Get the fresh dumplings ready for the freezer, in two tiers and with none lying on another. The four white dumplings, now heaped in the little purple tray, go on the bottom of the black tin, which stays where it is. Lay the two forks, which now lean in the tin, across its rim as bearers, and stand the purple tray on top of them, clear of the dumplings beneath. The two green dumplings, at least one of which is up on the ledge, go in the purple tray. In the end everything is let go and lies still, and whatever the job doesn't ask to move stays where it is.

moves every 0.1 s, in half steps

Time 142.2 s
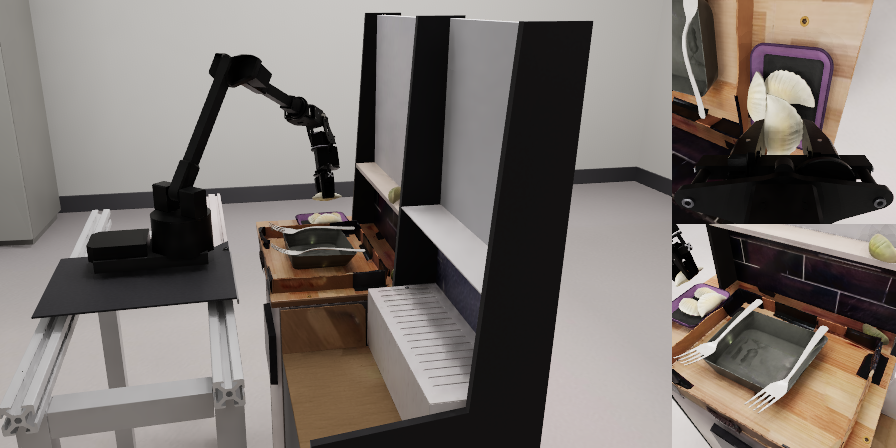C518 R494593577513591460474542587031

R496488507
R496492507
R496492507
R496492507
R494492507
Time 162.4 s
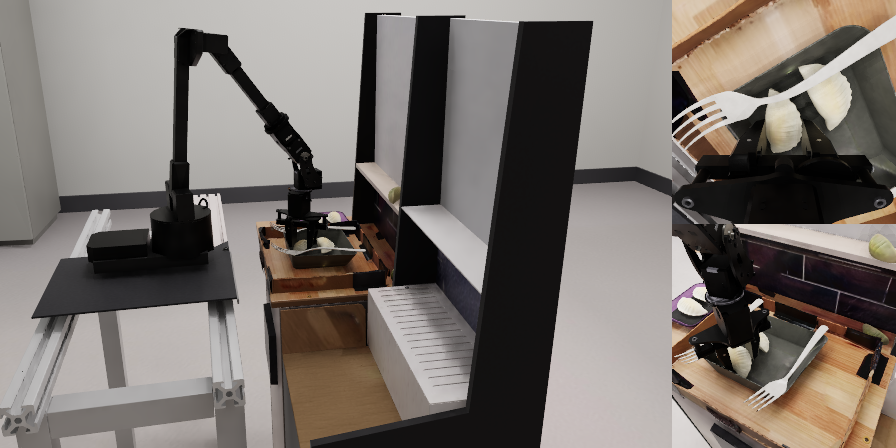C518 R483603533500600499595500470030

R505498505
R503498503
hold
hold
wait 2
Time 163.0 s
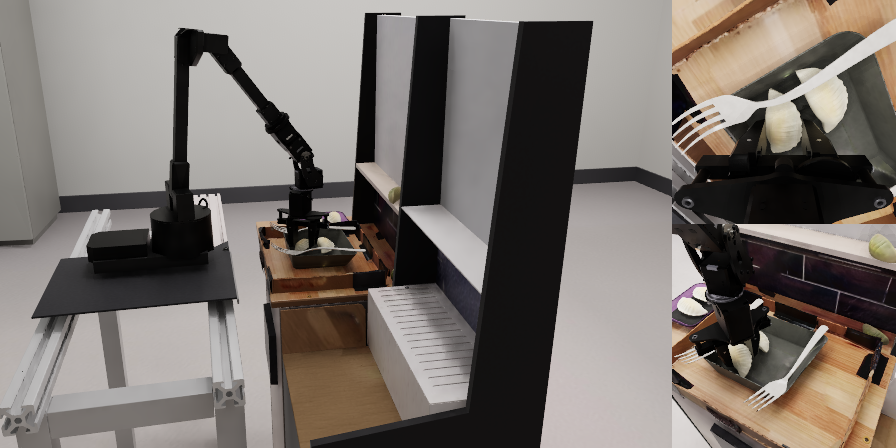C518 R484603533500600499595500470030

R500500500500498500514
R500500500500500500506
hold
hold
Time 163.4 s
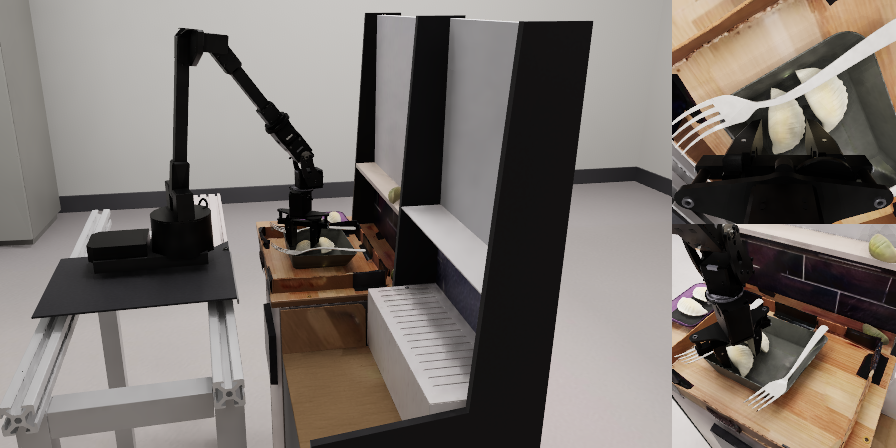C518 R484603533500600499595500470036

hold
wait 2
R503472503503498497500
R505444505504498495500
R506444533503494497500
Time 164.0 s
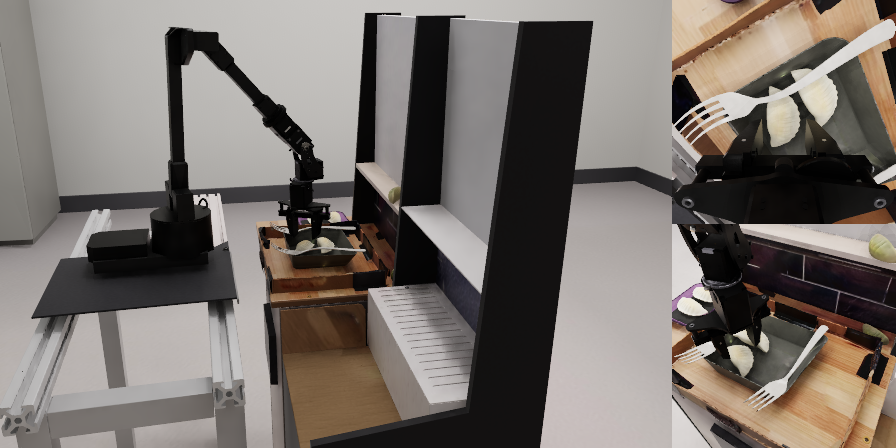C518 R485598535502600500596498471036

R503460559500486500500
R498478551499486502500
R500490552499488502500
R502496561499486504500
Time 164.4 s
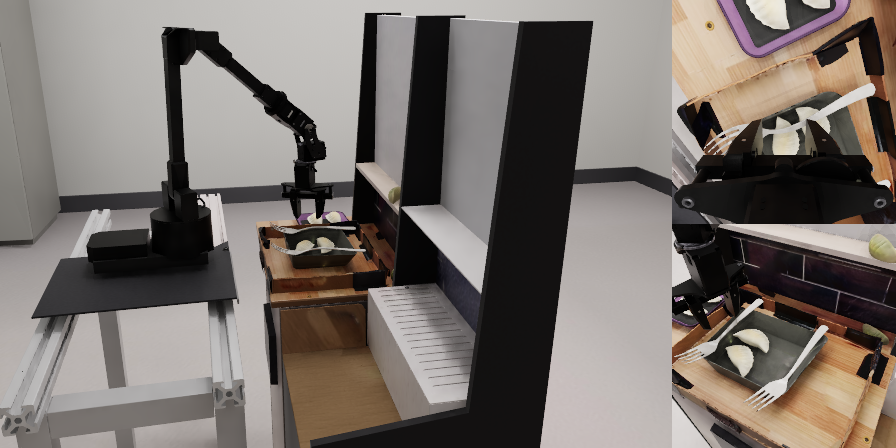C518 R486593546503600502598497481036

R500502568499482504500
R500504568497484503500
R501504566497486503500
R502502561499486502500
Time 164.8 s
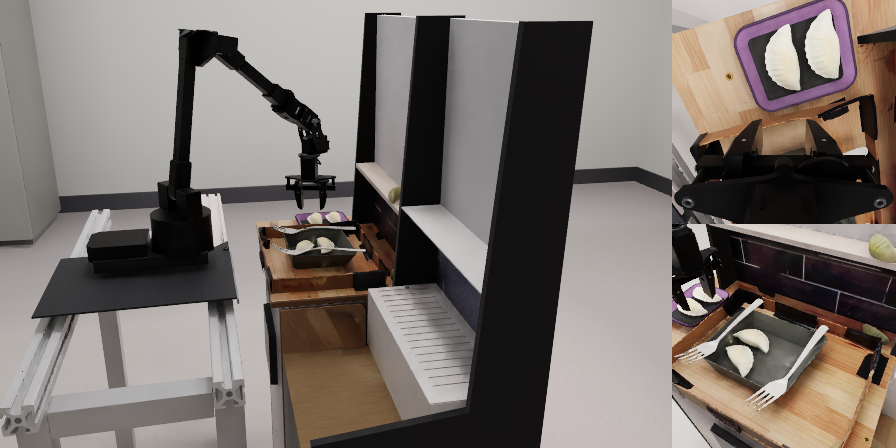C518 R487593559502600501600498491036

R500502537499490502500
R498508529498492501500
R499514527497492503500
R499514527497492503500
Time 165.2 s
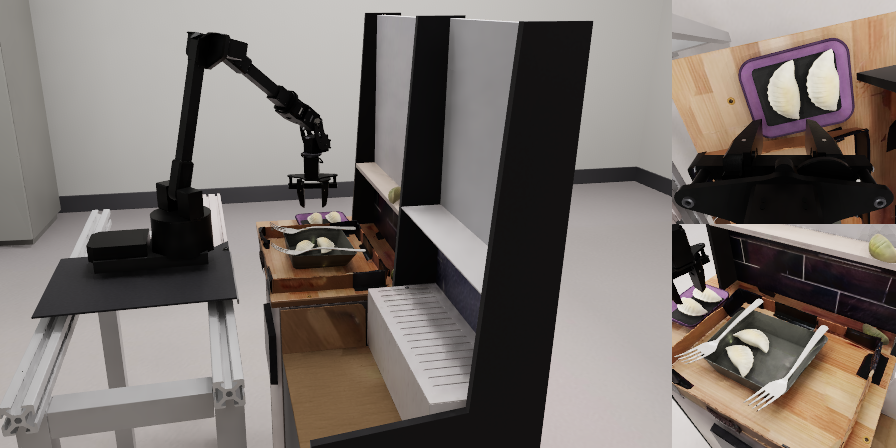C518 R488594567502600501600498498036

R499512520498494501500
R498508516498494501500
R499506512
R499506512499496502500
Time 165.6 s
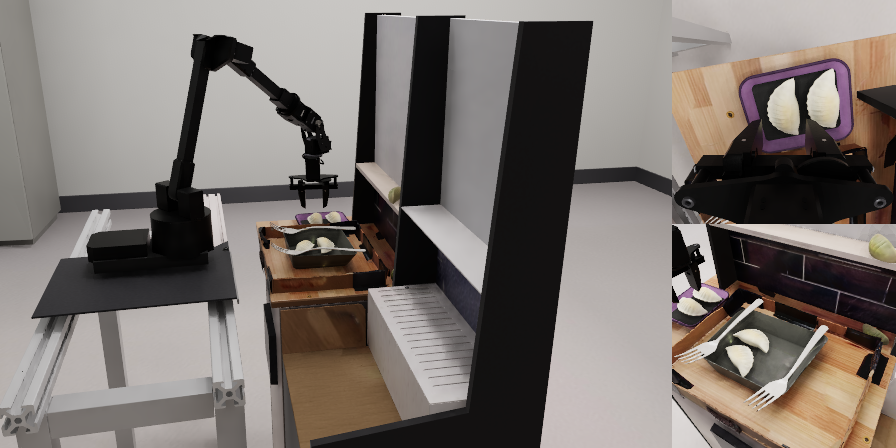C518 R488596571502600501600498502036

R499508512499494502500
R497508510
R497506510
R498502506
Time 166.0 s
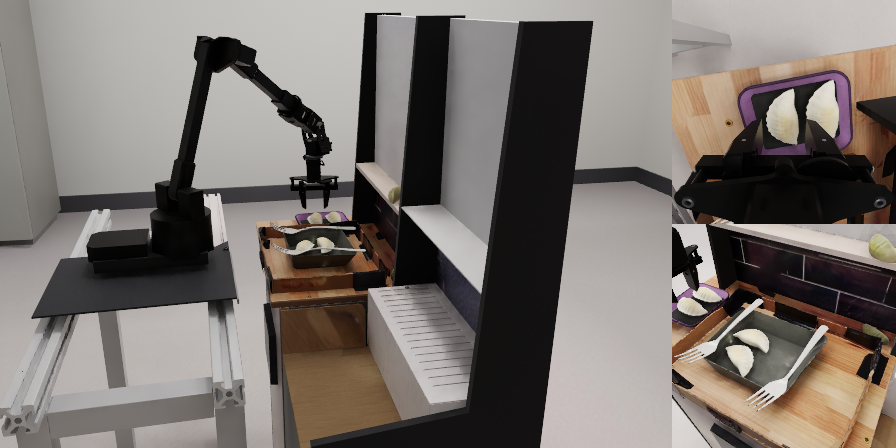C518 R488597573502600501600498503036

hold
hold
R497502497
hold
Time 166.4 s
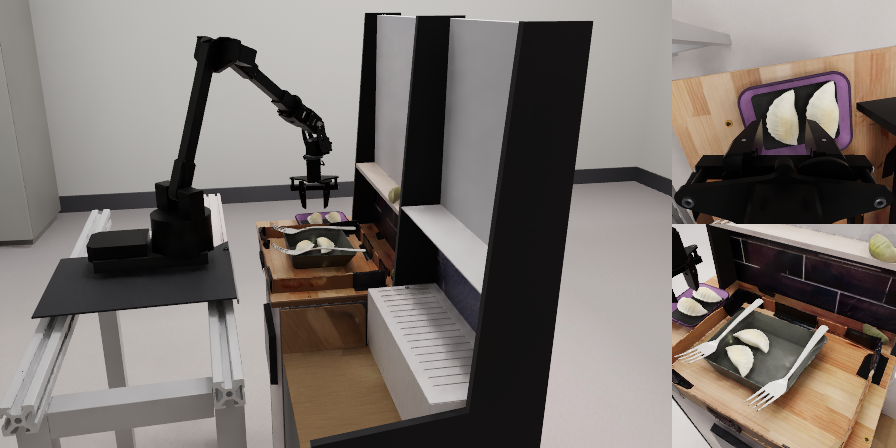C518 R488597573502600501600498503036

hold
R495514496498498501500
R492530492497498503500
R491536494
R495534496
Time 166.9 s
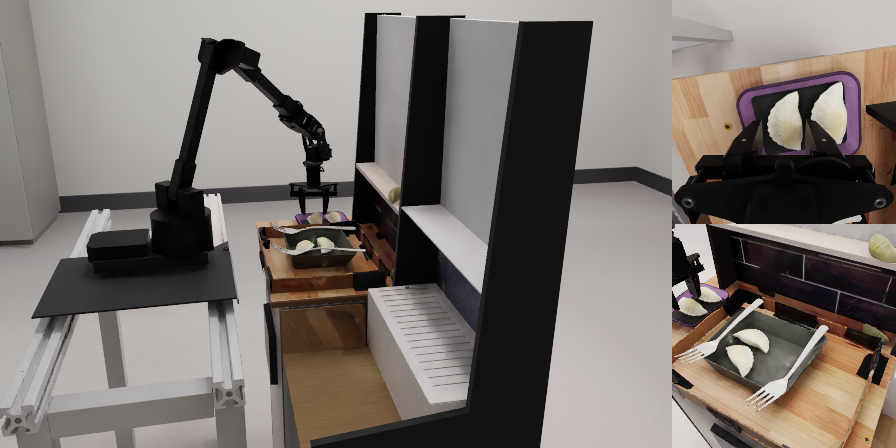C518 R487600572501600499600499503036

R495530496
R494526500501502498500
R496516501
R494508498
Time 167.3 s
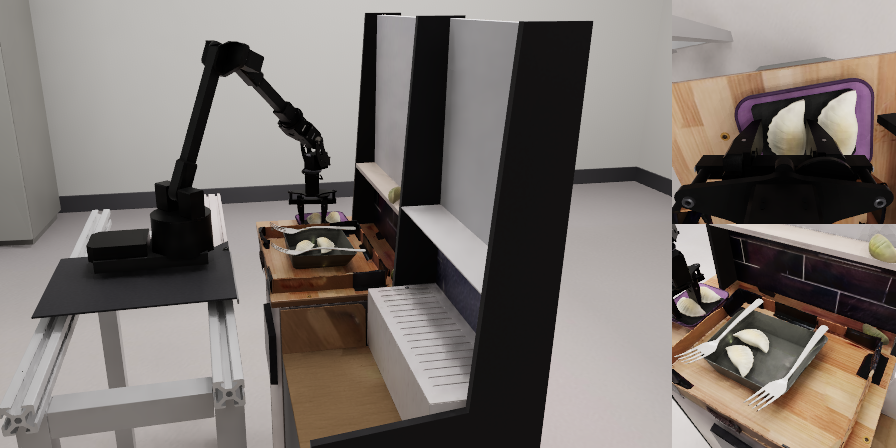C518 R487605573501600500600499504036

R497502497
R499502498
R499502498500500500472
R499502498500500500472
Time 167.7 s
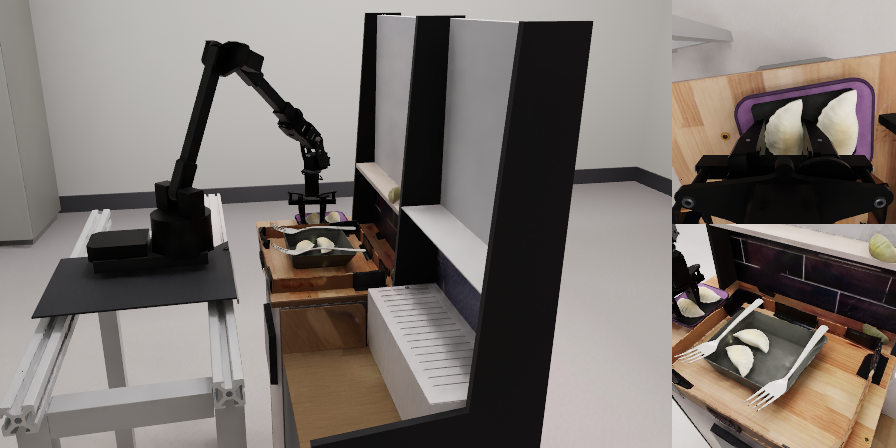C518 R487605573501600500600499504031

R499502498500500500478
R499502498500500500478
R501502498500500500478
R503482505502500499490
R508464510505500497490
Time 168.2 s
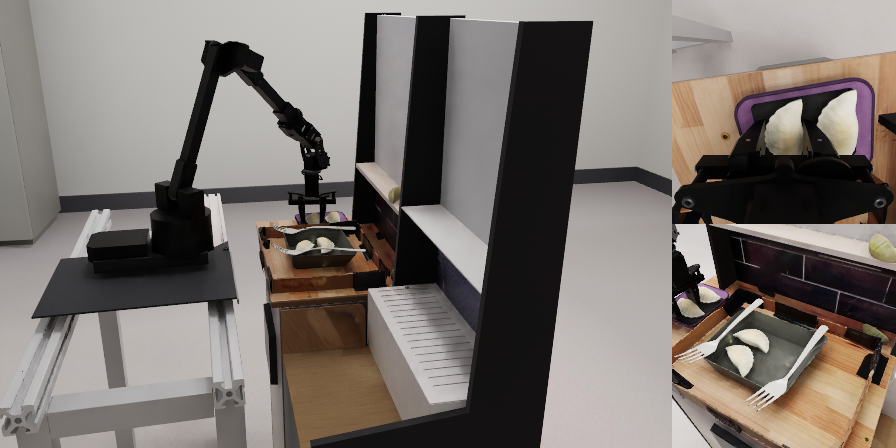C518 R487604573501600500600499504031

R507446506
R503432503
R504442501
R504456501500500500490
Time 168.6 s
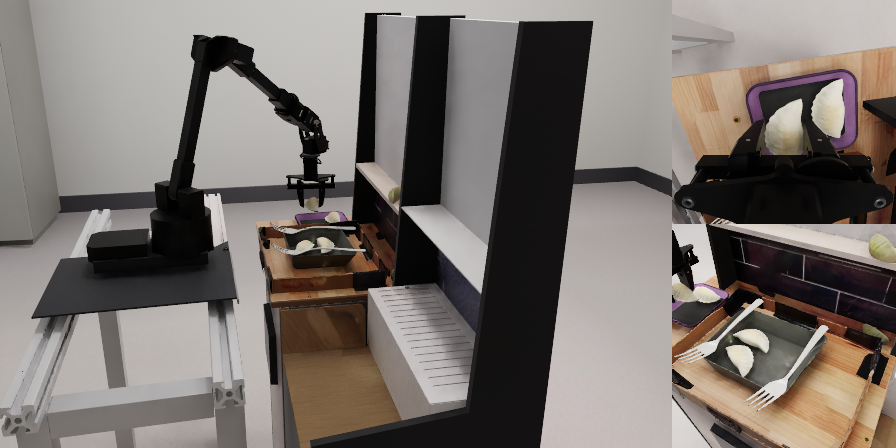C518 R486595572501600500600499504031

R502474501
R505484504
R505490504
R504490501
R504492501
R504492501
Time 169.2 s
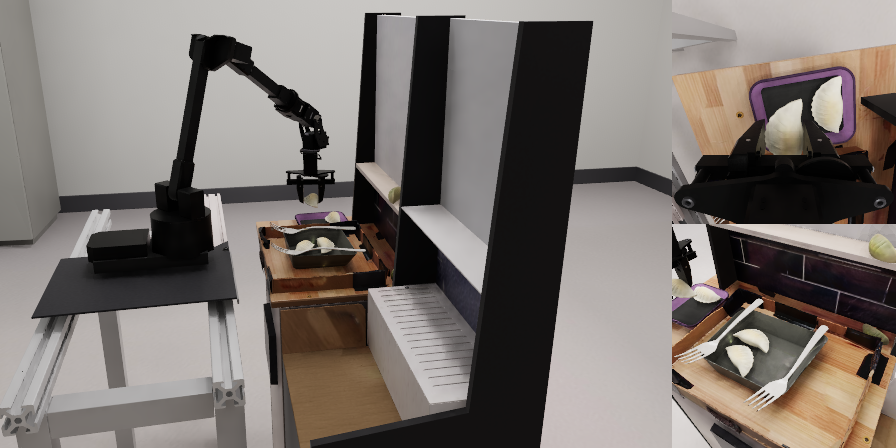C518 R486593572501600499600500504031

R503494503
R501496502
hold
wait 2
R504502485500484500490
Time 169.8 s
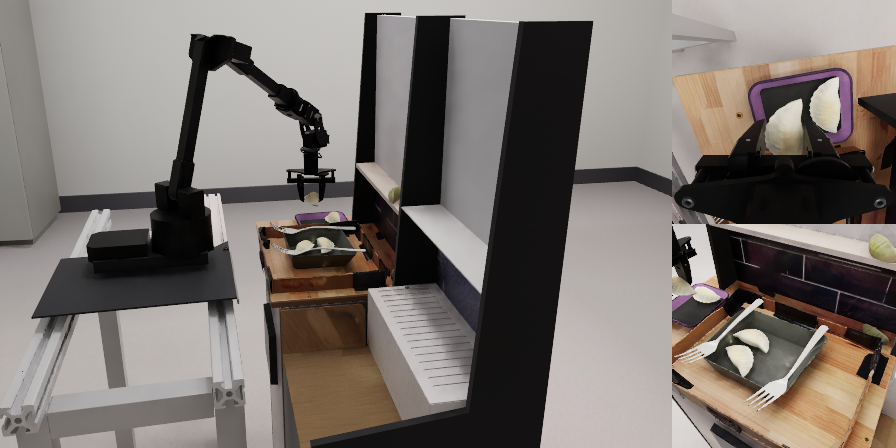C518 R486593572501600500600499507031

R506504471500468500490
R507504467500464500490
R505504466498464499490
R506502469500462500490
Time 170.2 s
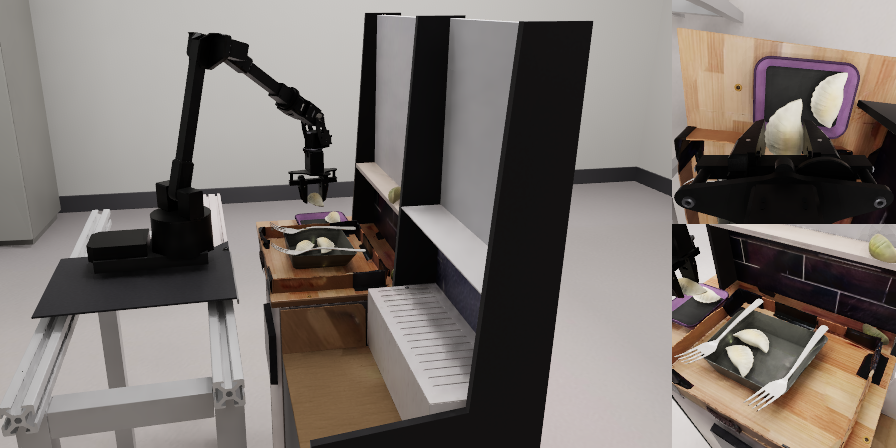C518 R487592567500600499594500534031

R506502471500462500490
R508504469500464500490
R506504471500464500490
R506504471501464498490
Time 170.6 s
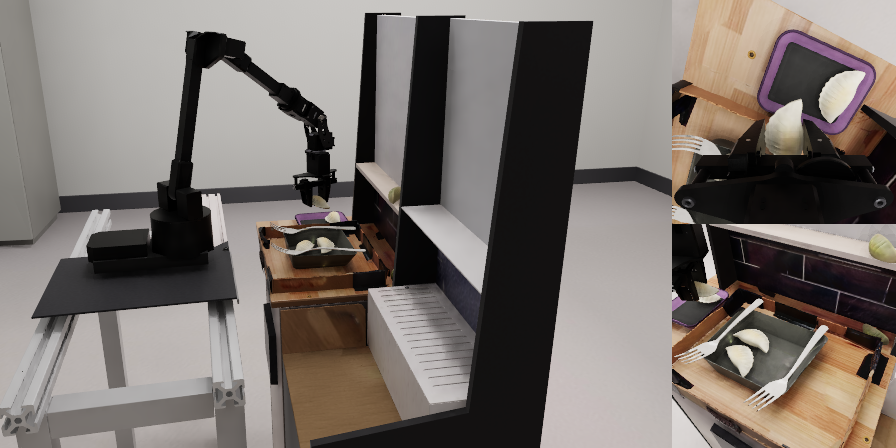C518 R488592562500600499580500560031

R506502471501464498490
R505502472500464500490
R506504471500464500490
R506504471500464500490
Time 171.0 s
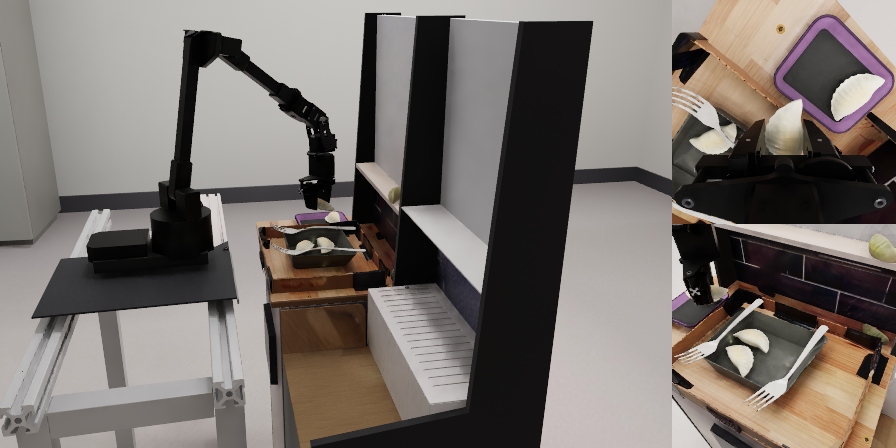C518 R490592556500600499560500580031

R506504471500464500490
R506502471500464500490
R505504468500464500490
R504502470500464500490
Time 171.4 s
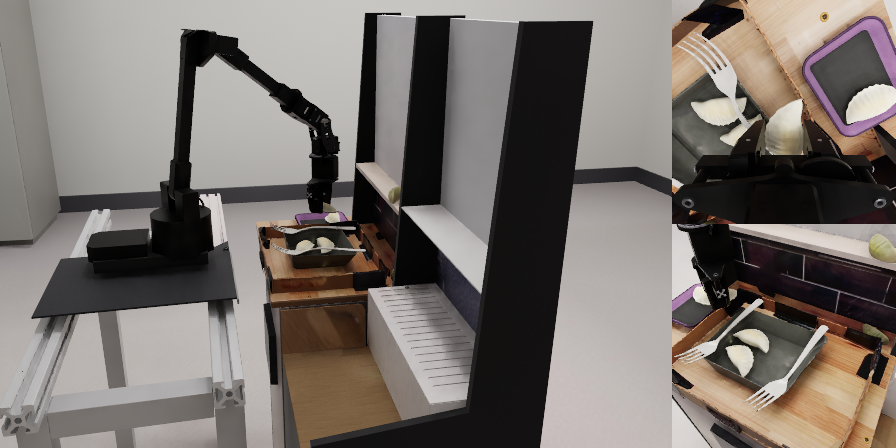C518 R491592551500600499538501593031

R505502472500464500490
R506504471500464500490
R505504468500464500490
R504504470500464500490
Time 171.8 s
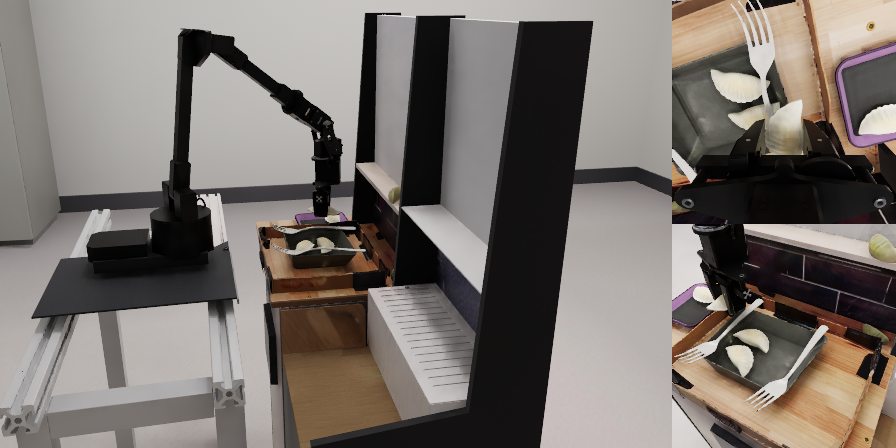C518 R492592545500600499506501600031

R505502472501464498490
R503504472501464498490
R504504470502464501490
R506504471500466500490
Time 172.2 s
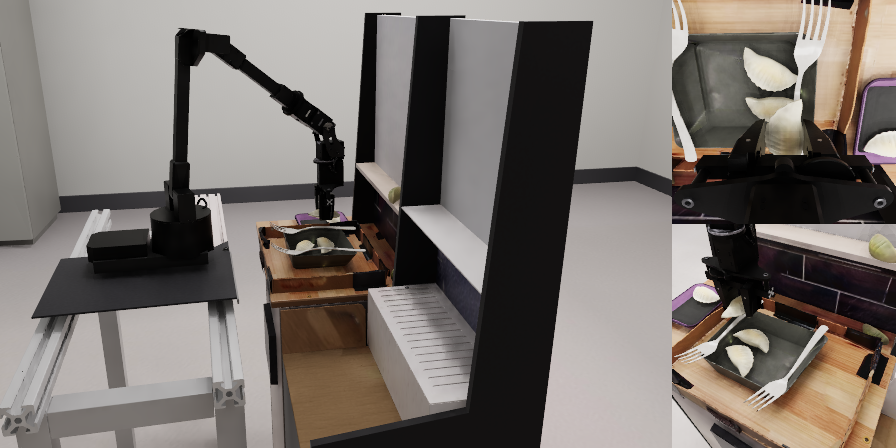C518 R493592539500600499478501597031

R505502472500466500490
R503502472500464500490
R504502470500464500490
R504504470500464500490
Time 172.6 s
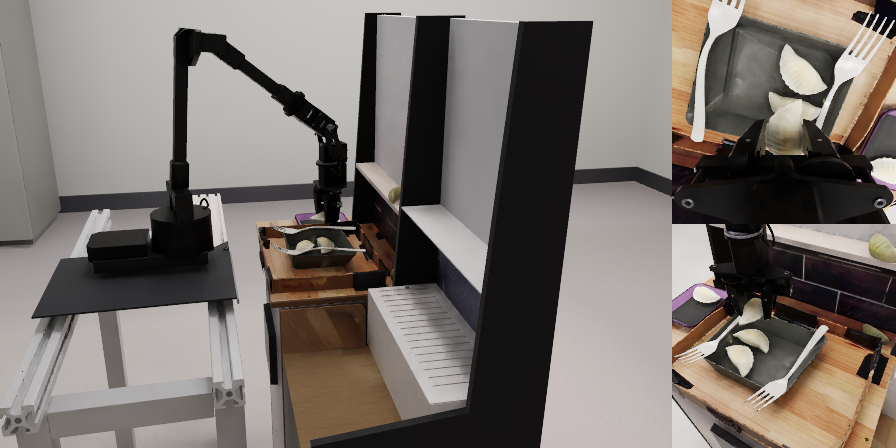C518 R495591534500600499451501587031

R503504472500464500490
R503504472502464501490
R504502470502464499490
R504504470501466498490
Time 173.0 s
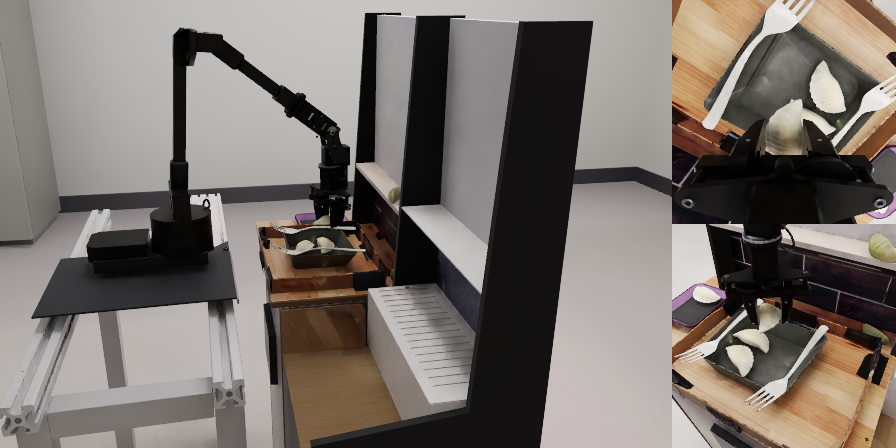C518 R496592528500600499428500569031

R503506472500466500490
R499512473499464504490
R497520472498464506490
R495518482499480504490
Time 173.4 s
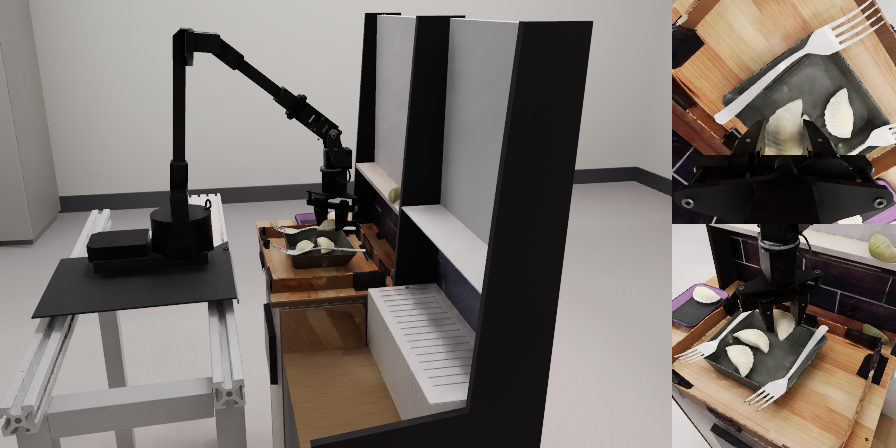C518 R497592524500600499413500549031

R496522491499494502490
R499526496500494500490
R500526494502494501490
R496524493499494502490
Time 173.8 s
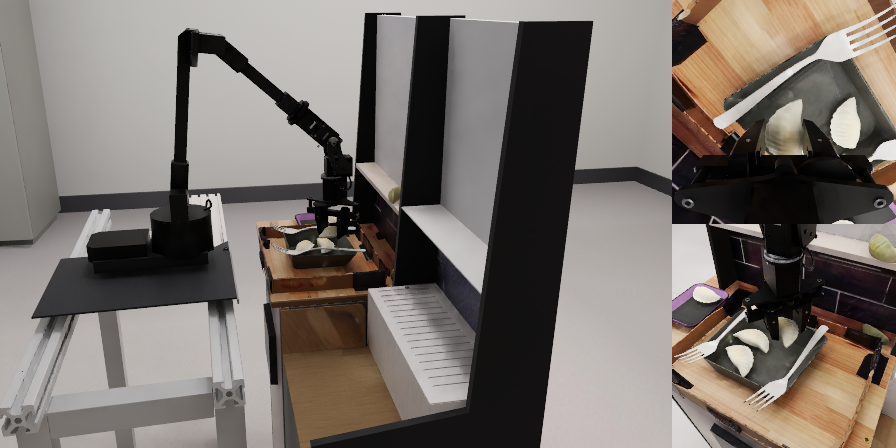C518 R497595523500600499411501545031

R497522495
R497522495499496502490
R497524495500494500490
R497520495
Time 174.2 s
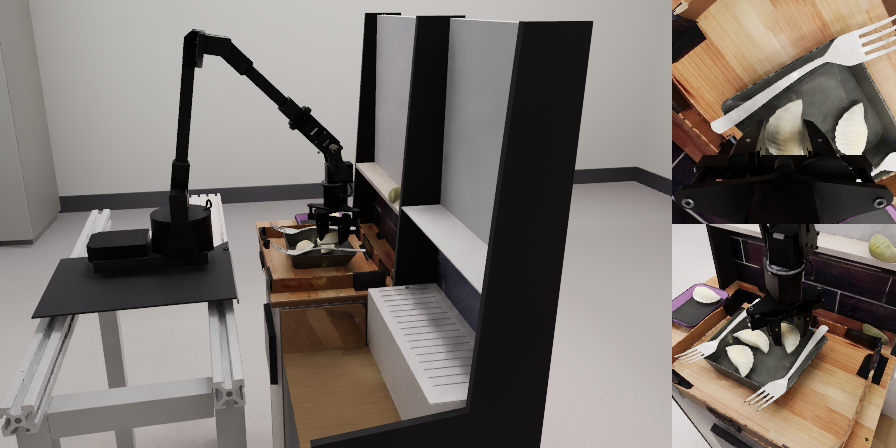C518 R498598522501600499409501542031

R495512496
R497508497
R495508496
R495508496
R495508496
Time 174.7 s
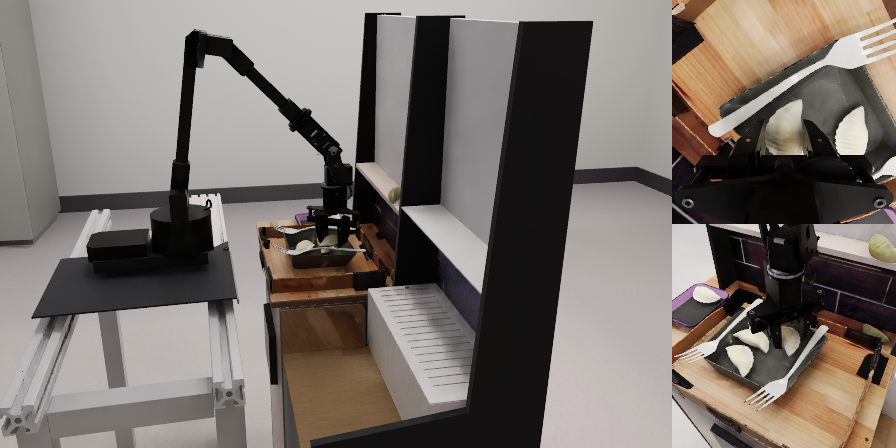C518 R497599522501600499409501542031

R499504498
hold
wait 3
R498510499499498502490
R496518499
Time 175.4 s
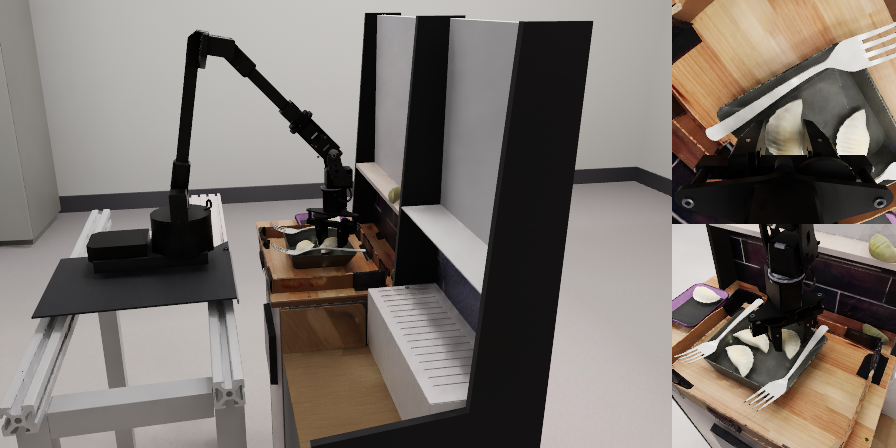C518 R497601522500600499409501541031

R496520499501500504490
R496512499
R500510500
R503512503501500498490
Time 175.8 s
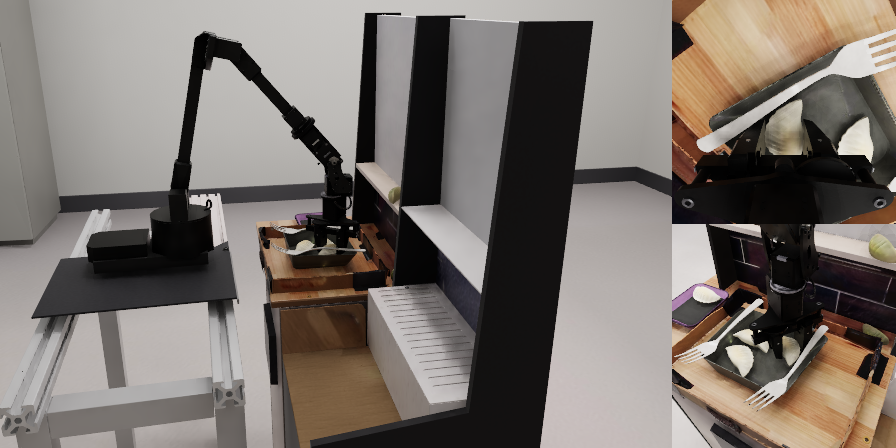C518 R497604522499600499409499541031

R503514503
R501514502501500498490
R501508502
hold
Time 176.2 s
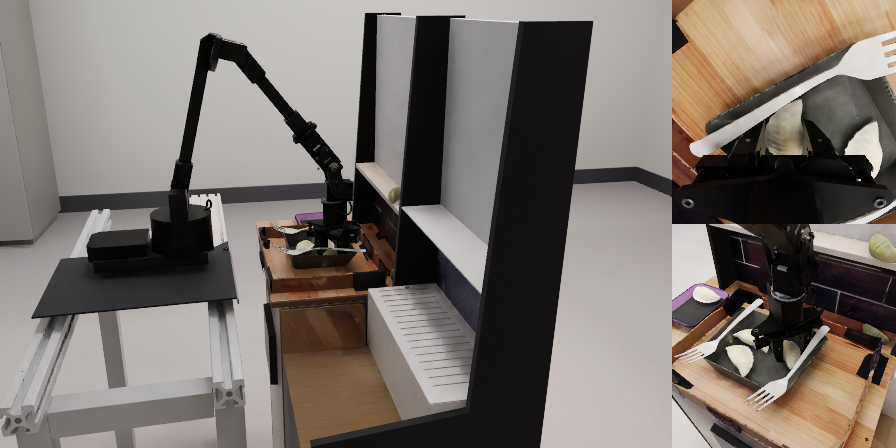C518 R497606522500600499409500541031

hold
hold
R499500502500500500514
R499500502500500500505
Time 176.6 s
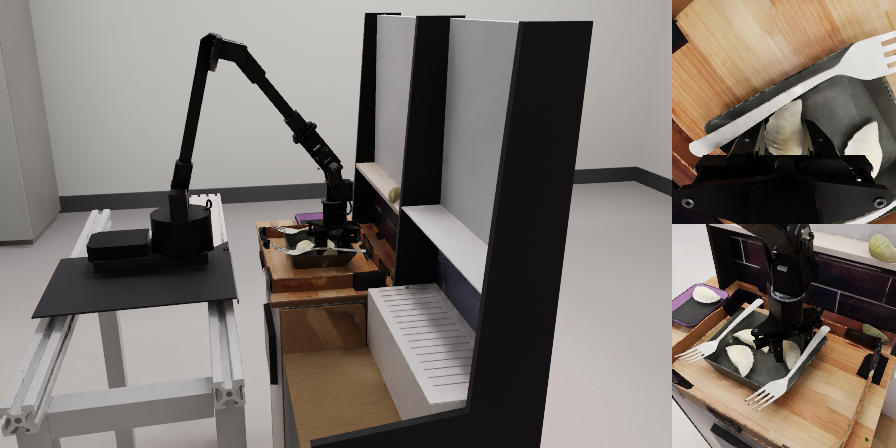C518 R497606522499600499408500540035

hold
hold
hold
hold
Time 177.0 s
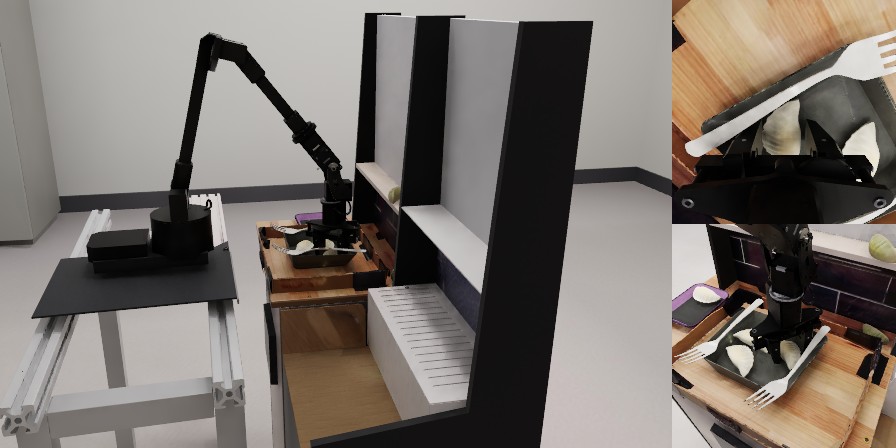C518 R497606522499600499408500540036

hold
R510464503501500496500
R515430504500500492500
R508432508502516494500
R503448511505532497500
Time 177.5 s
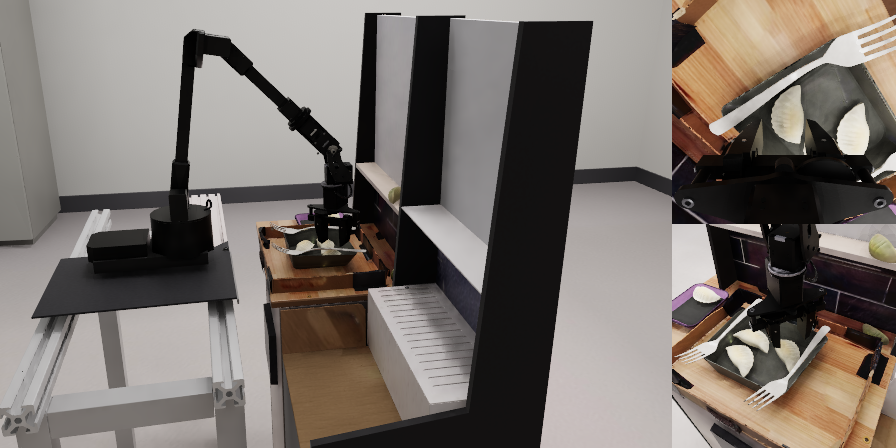C518 R498597522501600500412501547036

R495468517506536502500
R497476526506536500500
R498482531506536500500
R497486532506536500500
